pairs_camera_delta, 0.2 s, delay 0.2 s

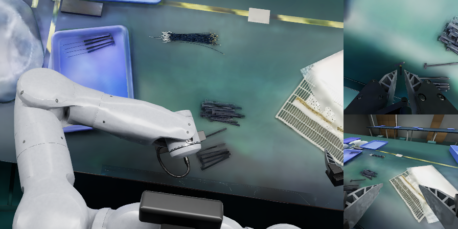R 436 85 900, -18 -68 71, 97 -22 4, 81. L 27 101 1056, 1 21 98, 96 -29 5, 15. Camera 1081, 0 -21 -98

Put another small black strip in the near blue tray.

L: position x=+0 y=+3 z=+16 rotation rx=+0.0 ry=-0.2 rz=-0.9 grip=+1
